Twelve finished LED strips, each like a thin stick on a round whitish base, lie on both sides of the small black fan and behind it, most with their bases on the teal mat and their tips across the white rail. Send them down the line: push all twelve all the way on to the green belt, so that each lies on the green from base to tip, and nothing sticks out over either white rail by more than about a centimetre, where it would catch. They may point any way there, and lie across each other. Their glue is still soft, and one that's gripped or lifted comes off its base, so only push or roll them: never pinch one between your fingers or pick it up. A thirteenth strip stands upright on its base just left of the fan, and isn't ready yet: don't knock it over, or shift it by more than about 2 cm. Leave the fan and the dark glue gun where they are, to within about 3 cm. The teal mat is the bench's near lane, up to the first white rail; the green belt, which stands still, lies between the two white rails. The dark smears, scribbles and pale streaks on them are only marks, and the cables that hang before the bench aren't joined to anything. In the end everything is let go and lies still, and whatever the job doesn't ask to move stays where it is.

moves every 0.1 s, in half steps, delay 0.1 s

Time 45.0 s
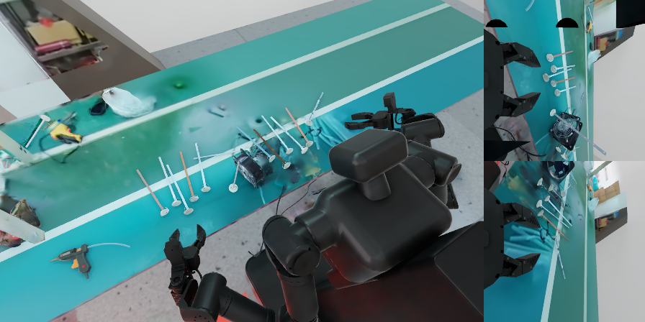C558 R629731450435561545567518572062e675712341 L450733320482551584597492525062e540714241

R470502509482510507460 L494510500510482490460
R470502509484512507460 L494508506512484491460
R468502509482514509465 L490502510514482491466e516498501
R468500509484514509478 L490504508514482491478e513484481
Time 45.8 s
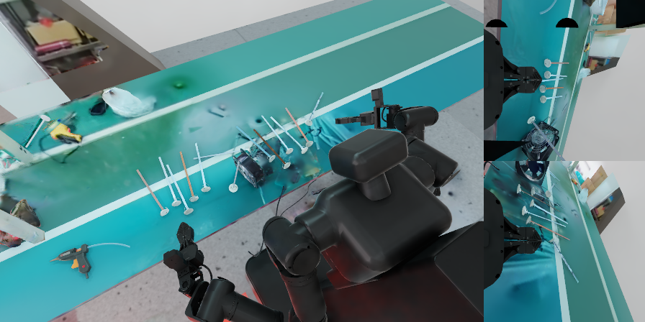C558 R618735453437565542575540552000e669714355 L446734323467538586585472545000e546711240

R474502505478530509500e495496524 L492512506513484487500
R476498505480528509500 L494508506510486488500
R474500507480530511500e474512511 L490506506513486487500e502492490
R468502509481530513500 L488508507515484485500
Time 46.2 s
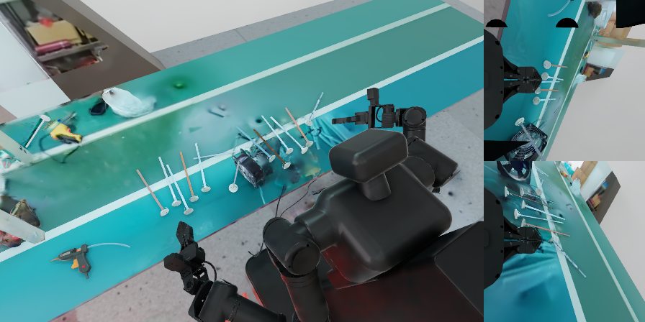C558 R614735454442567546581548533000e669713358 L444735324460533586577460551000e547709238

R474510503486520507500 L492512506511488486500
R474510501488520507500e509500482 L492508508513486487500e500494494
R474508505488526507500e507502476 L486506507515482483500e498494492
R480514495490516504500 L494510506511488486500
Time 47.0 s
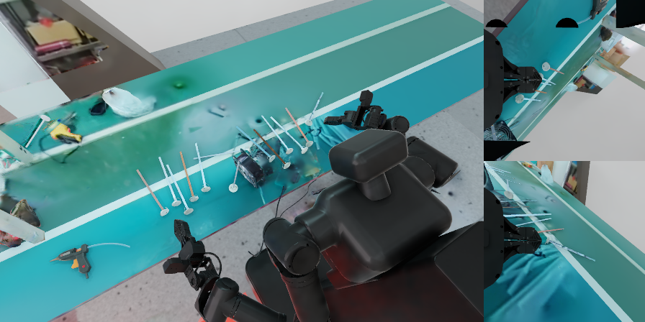C558 R605739455450570552580559497000e660718352 L439737327450527582555436554000e547709237

R476506507492530510500e477512475 L486512509511484476500
R476510495494516506500 L492506510509488484500e490496492
R476506497494518506500 L490504508509490484500e483490481
R480506505492530510500 L488514509509488476500
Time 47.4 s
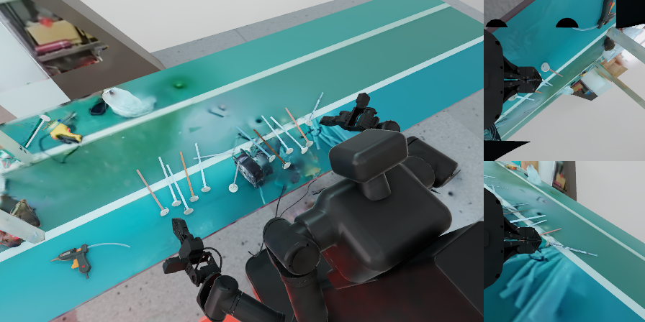C558 R603740457458570557576562480000e655720348 L436738329446528579540426554000e545710237

R464504502493532514500e469510475 L483512513511484472500
R468504505493534514500e481506475 L481508515511484470500e480504499
R468508499494530512500 L481508515507484470500e470496489
R468508499495528514500 L485512513503486472500
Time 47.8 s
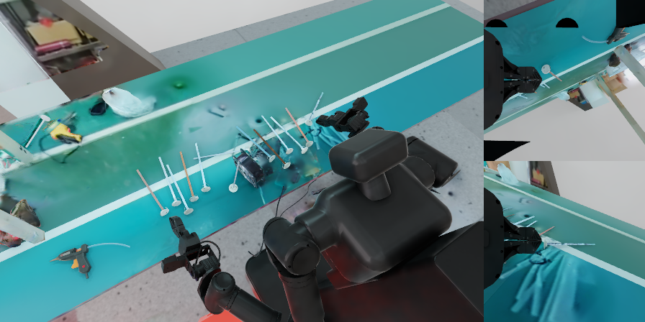C558 R598741458466570563562567459000e648722344 L432740331443535574516416552000e542711238

R476502499498518510500e486502489 L494504512505492482500
R480500499498518508500e500500498 L490498512505494484500
R484504501498520508500 L488504509501490480500e480508507
R480504497498512506500e496500498 L490498508500494490500e484504501
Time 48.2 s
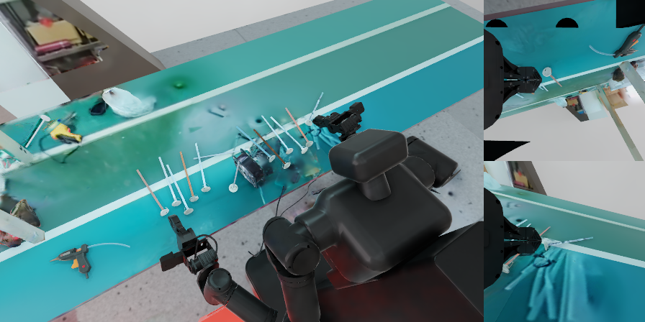C558 R594742459472569567550570449000e643723342 L430742332443543570499414551000e539712239

R486502499498510506500 L496498510502496490500
R490504502498514506500 L492502508501494484500
R484506499498518508500 L488500511499494484500
R482502501498516510500e500500508 L488498511499494486500
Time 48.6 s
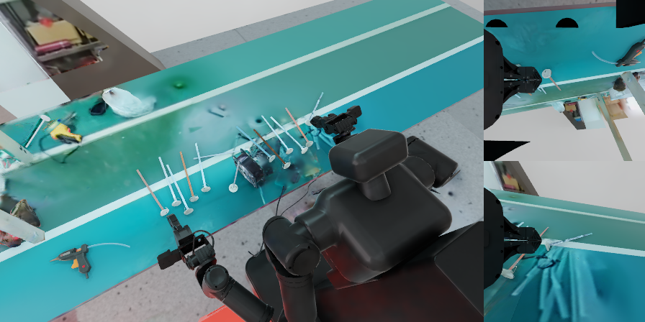C558 R592743459476569569542571443000e640724341 L429743334445549568488415551000e536713240

R484502501498514508500e515498517 L490498510501494488500
R490502502500512504500 L492498510501494488500
R486502499500512506500 L494500508499494488500
R488502501500512506500e501500512 L494498510498496490500
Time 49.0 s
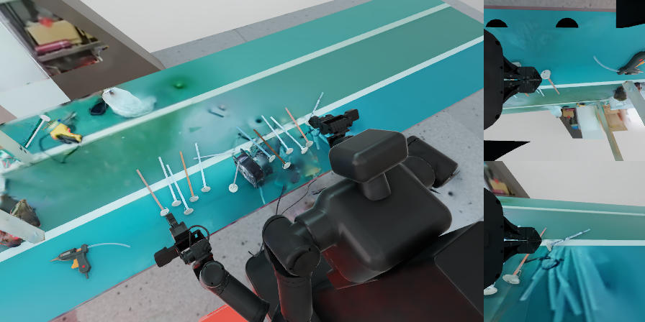C558 R590743459480568571532573439000e639724342 L427744335447555565477417551000e533715243

R488502501500512506500e511498520 L494498510498496490500
R488502501500510504500 L492498508498496490500
R488502499500508504500 L494498508500496492500e471488483
R490502500500508506500e505498516 L494498506498496492500e465484477
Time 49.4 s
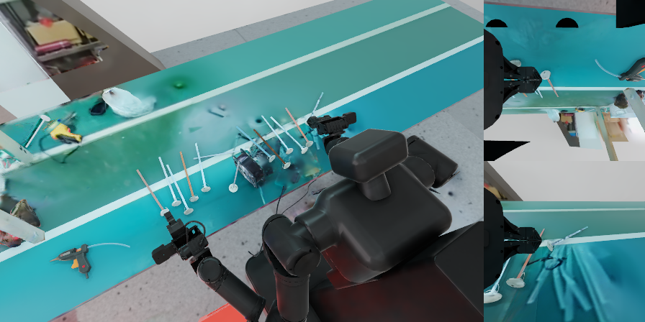C558 R588744460483568572524573436000e638724344 L425743336449558563470419550000e530716245

R492502502500510506500e511498524 L500506506494498490500
R490500504500510504500 L498504508497496488500
R488500501500512506500 L494500508497496488500
R488502501500512508500e493498520 L492500508496496490500e464492497
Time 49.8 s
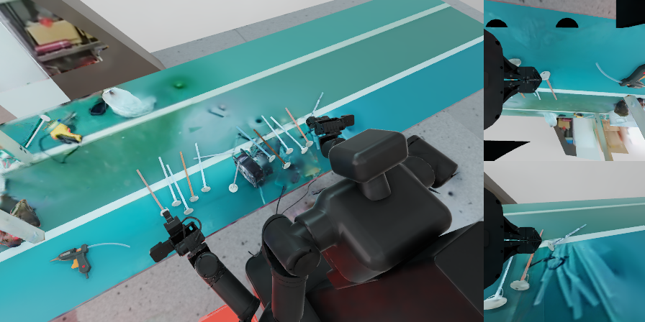C558 R587744460487567573515574435000e638723347 L425744337452565559461424552000e524715243

R490502500500508506500e513496529 L494500506498496492500e468488489
R494498502 L502504502
R496500500
hold
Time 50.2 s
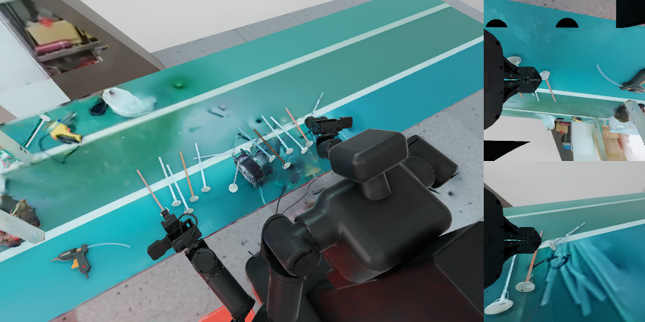C558 R586744460487567573511574434000e638723349 L424744337454567558458426552000e520714243

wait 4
R502510506500502500500 L496510502
R503520512500504500500 L492520502500498500500
R503526514498506500500e509496526 L488528499
R503524514e517494533 L488528501500496500500
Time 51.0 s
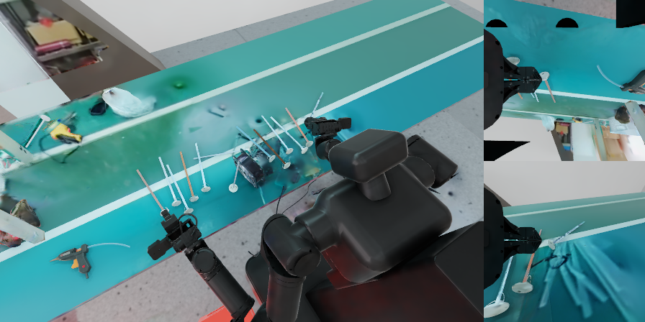C558 R587748462489567573508574433000e638723350 L423747338453567558457426552000e520714243

R499518514502502498500 L490526502
R502522510 L494526504e488494496
R502528508e519494523 L494530504e486494493
R504530506e525492527 L496534504
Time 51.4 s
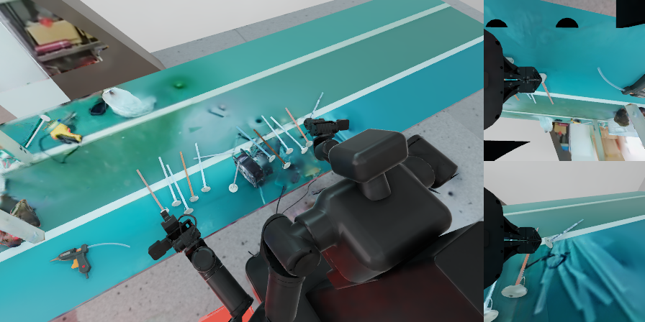C558 R587753464490567573507574433000e640722354 L421752339452567557457425551000e519714244

R504524508 L494534504
R500518504 L494522504
R507512512 L490512512
R511508522e519490531 L483508519
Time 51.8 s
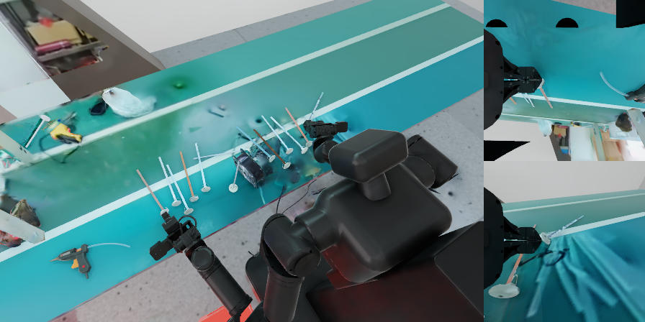C558 R588757465490567574508574433000e643721357 L420757340453567557457426551000e517715245

R517504529e520488537 L479506523
R513500531 L479508523
R511504526 L479506523
R509500518 L485504513
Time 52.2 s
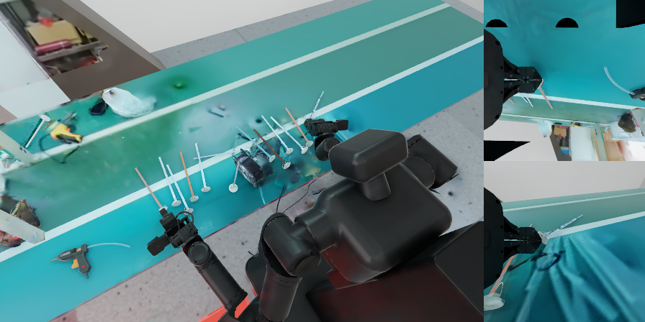C558 R590759470490567573508574433000e646720361 L416758344453567557457426552000e513716248

R511496518 L485502513
R509498522e509492522 L481502519
R513496527e509490524 L479500523
R511496526 L479500523
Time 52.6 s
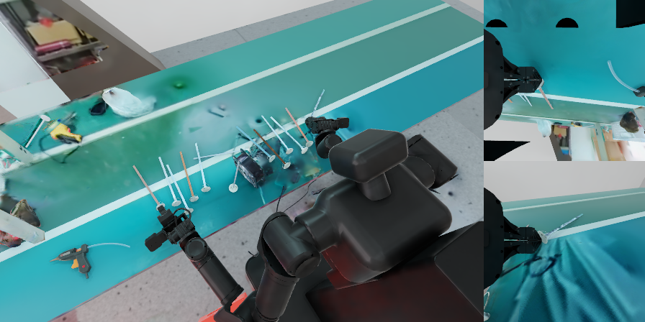C558 R593759474491567574508574433000e647719364 L413758348453567557457426551000e510717252

R509498524 L479502521
R513496527 L477502523
R509496522 L481502517
R509496522 L483500517
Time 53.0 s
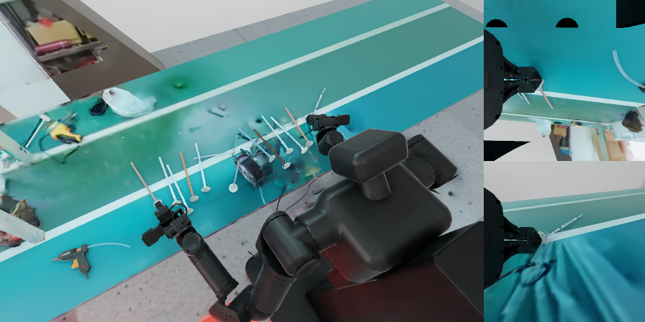C558 R594759478490567574508574434000e647718367 L410759352453567557457426551000e506717256

R509496522 L481502519
R513496527 L479500523
R513496527 L479500523
R513496527 L479500521
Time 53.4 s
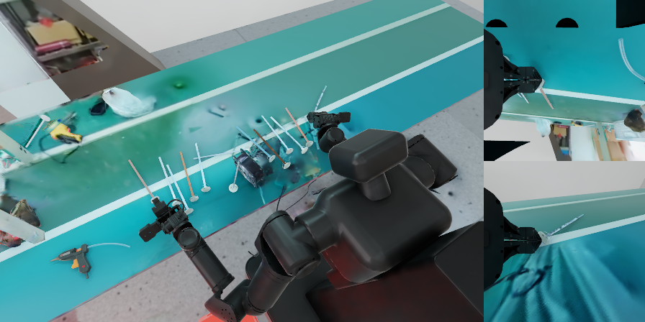C558 R596759483490567573508574433000e647717369 L406759357453567557457426551000e502717260

R513496527 L479502521
R509496520 L481502517
R509496520 L483500519
R509496524 L481500521
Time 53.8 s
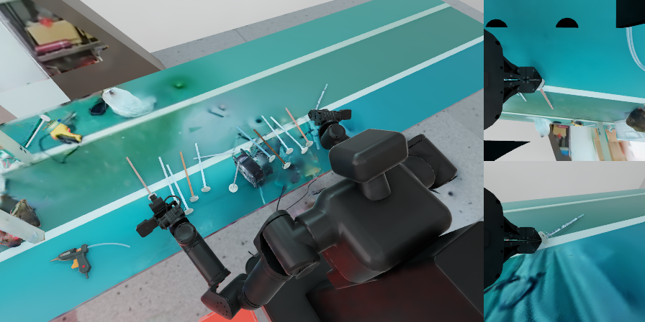C558 R598759487490567573509574433000e647716371 L403759360453567557457426551000e499717264

R513496529 L479498523
R513496527 L479500523
R511496526 L479500523
R511496526 L479500525
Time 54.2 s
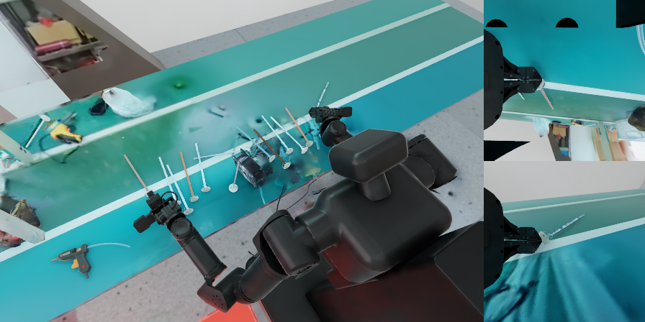C558 R600759491490567574509574433000e647715374 L399759365453567557457426551000e496716269

R509496520 L483498519
R509496520 L483500519
R509496522 L481502521
R513494527 L479500523
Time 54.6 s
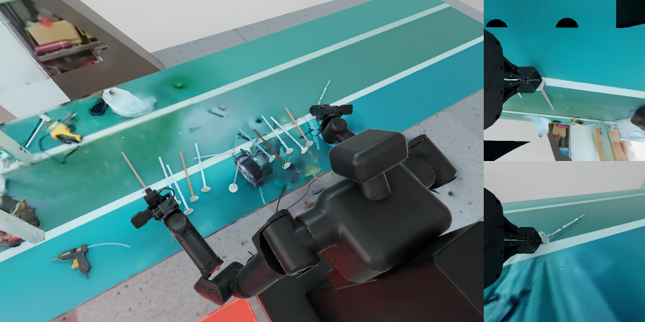C558 R602759495490567574509574433000e647714376 L396759369453567557457426551000e492715273

R513496527 L479498525
R511496526 L479498523
R511496526 L481498523
R509496522 L483500519
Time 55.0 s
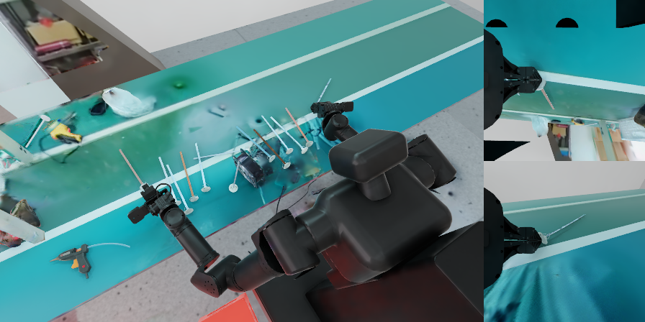C558 R604759500490567574509574433000e647712379 L392759373453567557457426551000e489714278

R509496520 L483500519
R509496522 L481500521
R513496527 L479500523
R513496527 L479500525
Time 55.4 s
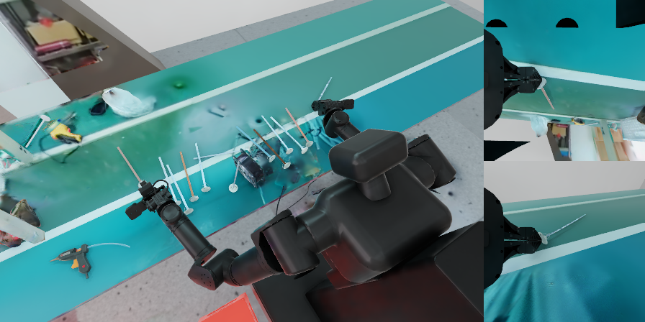C558 R606759504490567574509574434000e646711382 L388759377453567557457426551000e486712283

R511496526 L479500523
R511496526 L481498523
R509494520 L485498517
R497472474500498500500 L514476495500504500500
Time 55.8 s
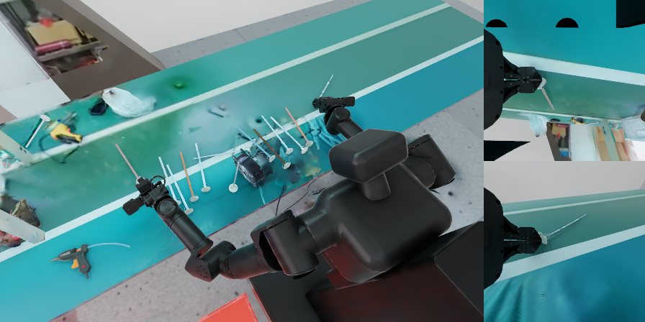C558 R608759508491567574509574434000e647710382 L385759382453567557457426551000e485711286

R485450431500492500500 L541454472500510500500
R480442411502488500500 L550442460500512502500e531522435
R484442409502490500500e540522442 L552440458500510502500e533520439
R484444409500490500500e532520443 L552440460502510502500
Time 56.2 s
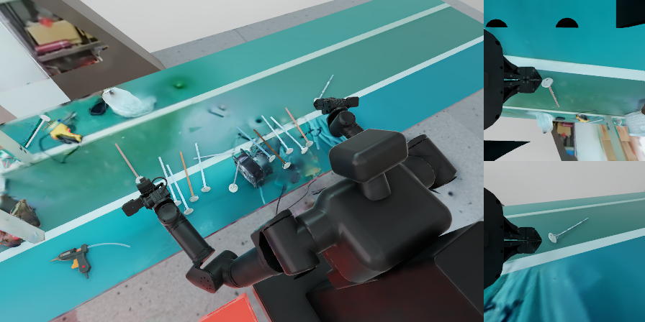C558 R605748493487567573513574434000e654712376 L395749375457568560460426555000e488713277

R480444409500490502500 L554440460502512502500
R482442411500490502500 L552442458500512502500
R484442409500488500500 L552440458500510502500
R484442411502488500500 L550440458500510502500
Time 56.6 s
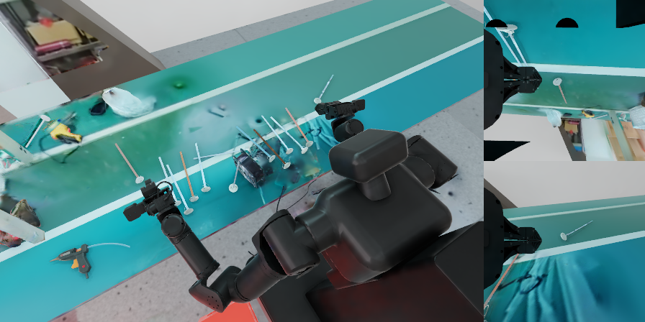C558 R600737474481567571517574435000e661714367 L406737367462568563465426558000e493714266

R482442411502490500500 L552440458502512502500
R482442409500490500500 L552442458500512500500
R480442409500488502500 L552444458500510500500
R488466447500494502500e507504480 L529464475e519504483
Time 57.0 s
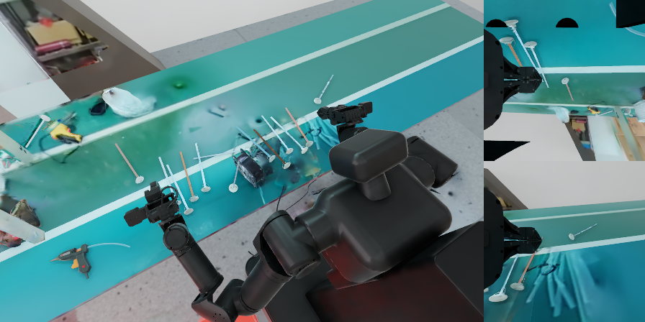C558 R597725456475567570522574437000e665713362 L417725359468567566470426560000e496713258

R495490484e497506488 L506490490
hold
hold
hold
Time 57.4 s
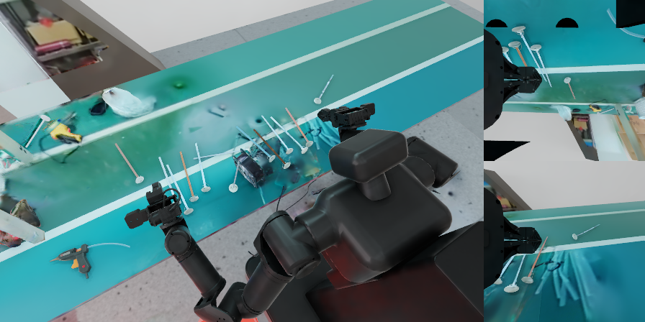C558 R596724454475567570522574437000e666714360 L418724358468567567470426560000e498713256

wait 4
R498508490 L504508496
R497516482 L508516492
R493524476 L512522491
R493524476 L514520491
R495524476 L514520493
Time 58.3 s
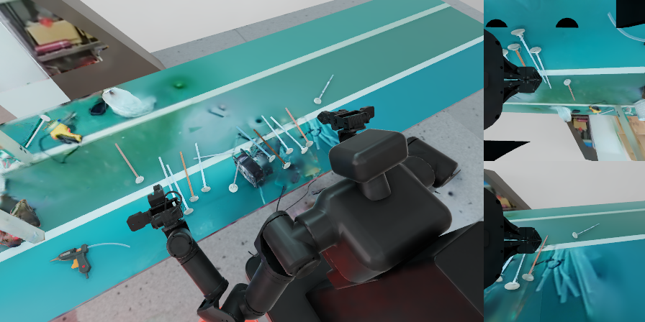C558 R596727451475567570522574437000e666715356 L419728356467567567470426560000e501714255

R495524476 L512520493
R495520480 L510514494
R495520480500502500500 L510514492
R495520478 L510516492
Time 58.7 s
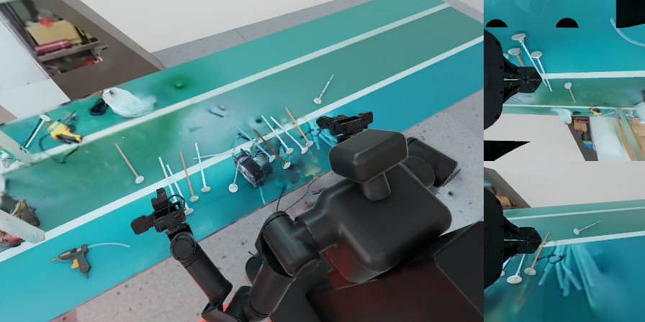C558 R595730448476566571522575437000e666715352 L421731355467567567470426560000e504715253

R491524474 L512522491
R493524474 L512520491
R493524474 L512520491
R493524474 L512520493
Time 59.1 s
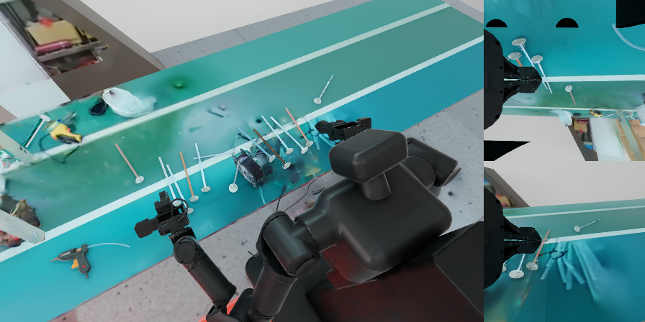C558 R594735443476567571521575437000e666716348 L423735353467567567470426560000e507715251

R495518480 L510516494
R495518480 L512516495
R495520480500502500500 L512516493
R495524476e491506470 L514520491
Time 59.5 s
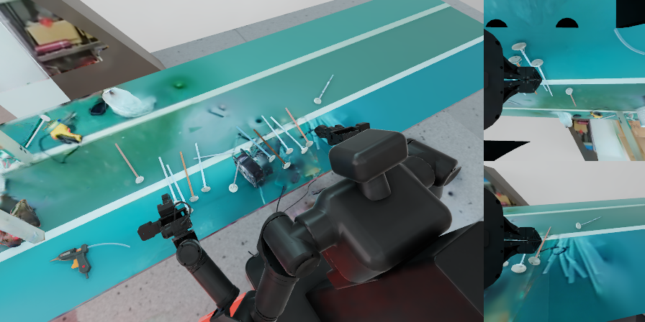C558 R594738440476566571521575437000e666717344 L425739351467567567470426560000e510716250

R493526474 L512520493
R495526474 L512520493
R495526474 L514520491500498500500
R497520480 L512518493
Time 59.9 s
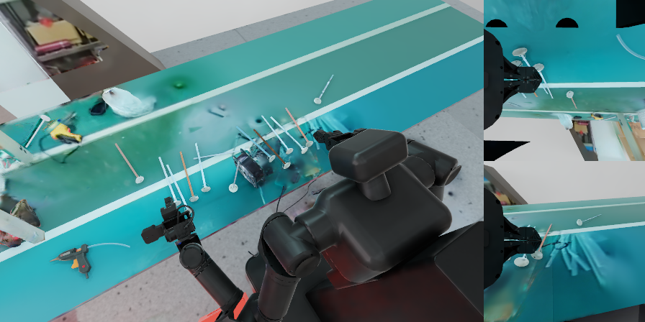C558 R593742435477566571521575437000e665717339 L427743349467567566470426560000e513716248

R495520480498502500500 L512516495
R495520480 L510518494
R493526474 L514522493
R495524474 L514522491
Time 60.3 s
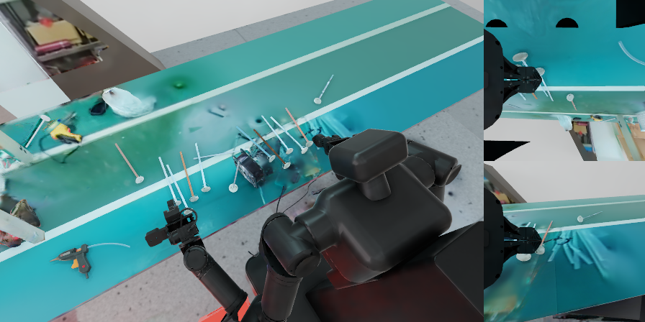C558 R592746432477566571520575437000e664717335 L429746348466567567470425559000e516716247

R495526474 L514524491e507490480
R495524476 L512524491e505488480
R497520480e506498500 L510520492
R496522492e506498510 L504522498
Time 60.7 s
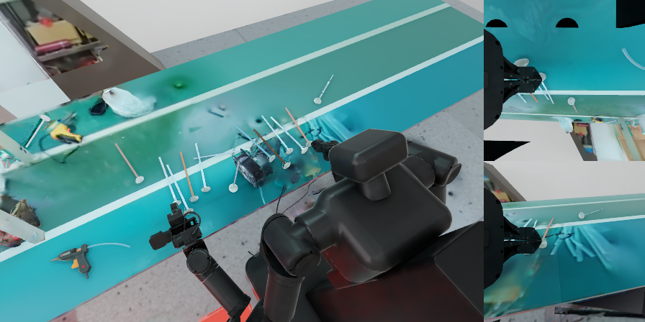C558 R591750427477567571520574436000e665717332 L431750347467567567470425560000e518715245

R496526502 L500526504
R498528506 L500532508
R498530506 L500530510
R498522504 L500522508e490496498
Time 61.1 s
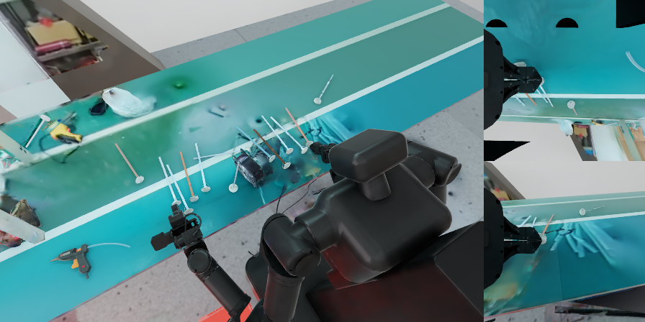C558 R590755428477567571520574436000e665717333 L431756348466567566470426560000e517715245

R496512512 L495512514e484496501
R493508522 L491508520
R491504530 L489506528
R491504530e489506532 L487506527
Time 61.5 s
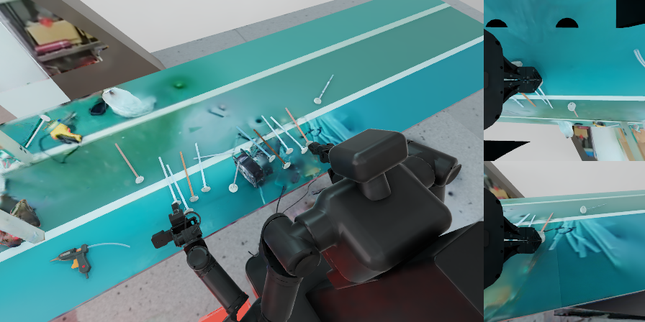C558 R589758432477567571521574436000e664717335 L429758351467567566470426560000e515715247

R491504530e489506532 L487506527
R493502520 L491504518
R493500520 L491500518
R493500524 L489502520
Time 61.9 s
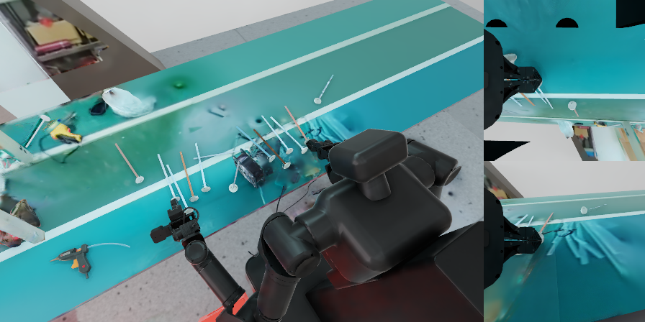C558 R588759436477567570520574436000e662718340 L427759355467567567470426560000e512717251

R493498530 L487500523
R491500530 L489500522
R491500530 L489500522
R491498530 L489500524
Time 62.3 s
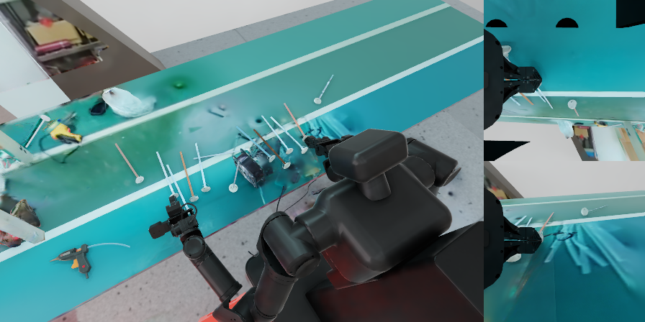C558 R586759442477567571521574436000e659719344 L425759360467567567470426560000e509717254

R493498528 L487500523
R493498530 L487500521
R491500530 L489500522
R491498530 L489500522
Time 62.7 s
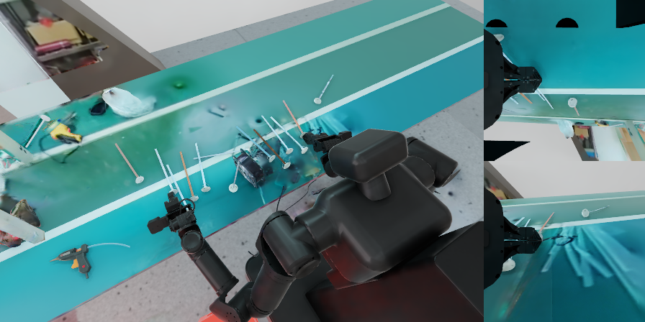C558 R585759448477567571521574436000e657720348 L423759364467567567470426560000e506718258

R491500530 L487500523
R491500530 L487500523
R491498530 L489500524
R491498528e489498530 L489500522
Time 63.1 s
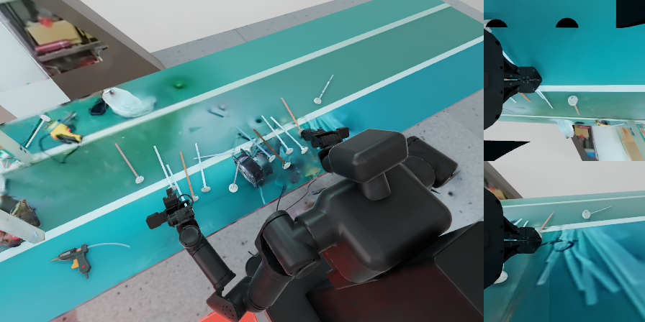C558 R583759453477567570521574436000e654720352 L421759369467567567470426559000e503718262

R491498528e491496530 L487500521
R491498530 L487500521
R491498530 L487500521
R491498530 L487500521
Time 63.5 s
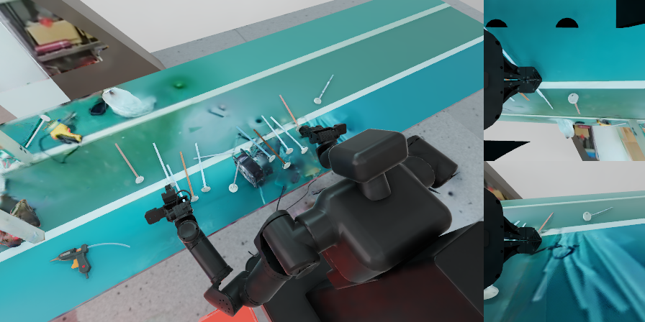C558 R581759459477567570520574436000e652720357 L418759373467567567470426560000e501718266

R491498530 L487500521
R491498530 L487498523
R491498528 L487498521
R491498530 L487498521
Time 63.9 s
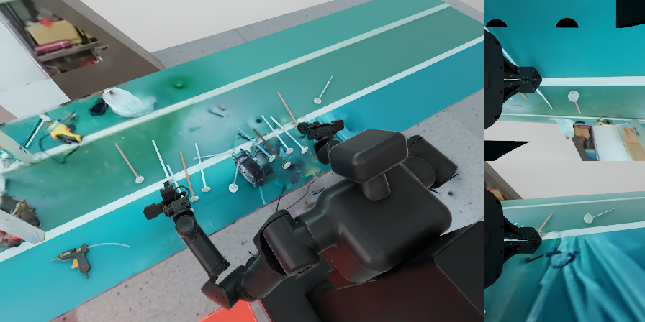C558 R579759464477567571521574436000e649719361 L416759378467567567470426560000e498718271

R491498530 L487500521
R491498530 L487500523
R491498530 L487500521
R491498530 L487500521
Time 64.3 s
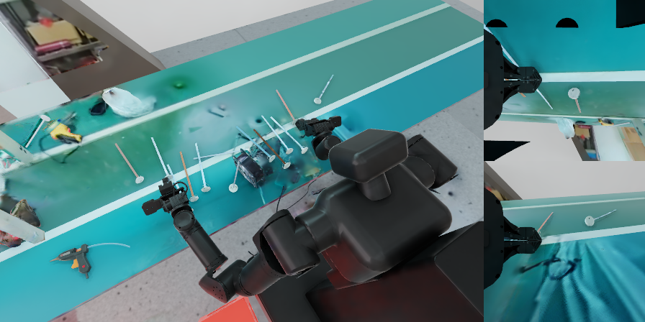C558 R577759470477567570521574436000e646719365 L414759382467567567470426560000e496718275

R491498530 L487498521
R491498530 L487498521
R491498530 L487498521
R491498530 L487498521
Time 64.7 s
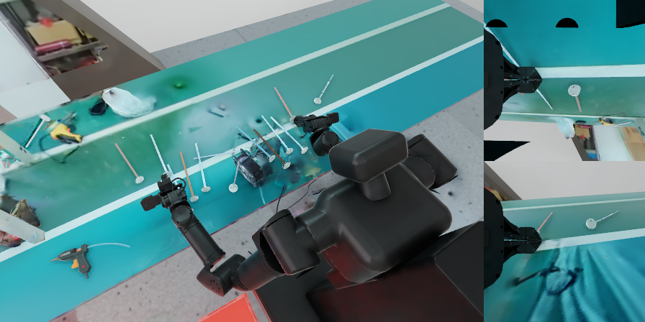C558 R576759476477567571521574436000e643718369 L412759387467567567470426560000e494717279

R491498530 L487498523
R491498530e489488530 L487500523
R491498530e489488530 L487500521
R493498530 L487498521
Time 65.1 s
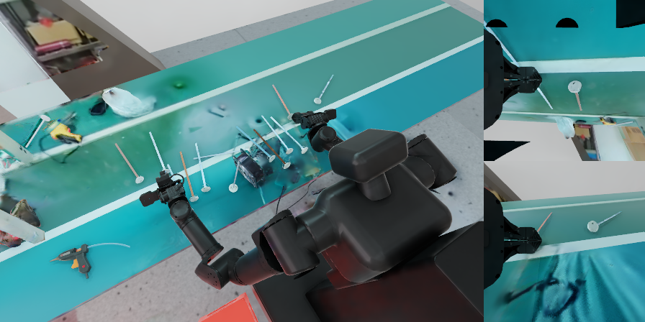C558 R574759482477567571520574436000e641716373 L409759391467567567469426560000e492716284

R491498528 L487498521e495496528
R501476478500496500500 L515474483e521512485
R509452430500490500500 L542452444500498500500
R516446409500486500500 L551442424
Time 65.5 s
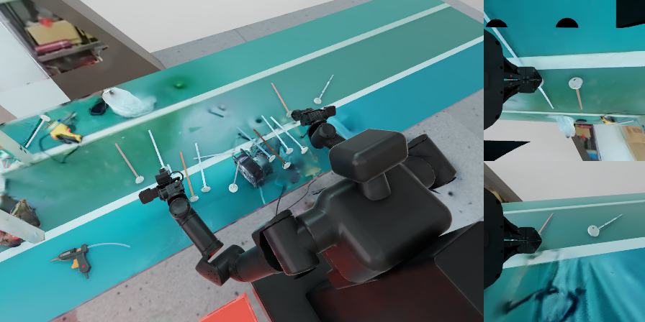C558 R574754478475567570522574437000e644715373 L412755388467568566469426560000e495717282

R516446407500484500500 L555440424502496500500
R518444407502484500500 L553440424
R520446409502484500500 L553440424
R520446407500484500500 L551440424500498502500
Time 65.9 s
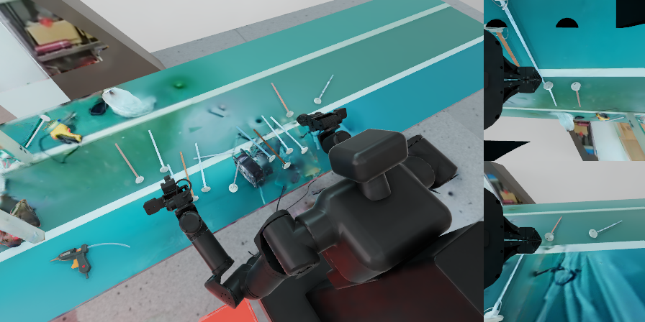C558 R577742460467567567529574440000e658715366 L423743373466567566468426559000e505720268

R520444409500486500500e556492456 L553440424
R518444409500486500500e550490454 L555440424500496502500
R518446407500484500500 L553440422
R512468444500490500500 L534464455
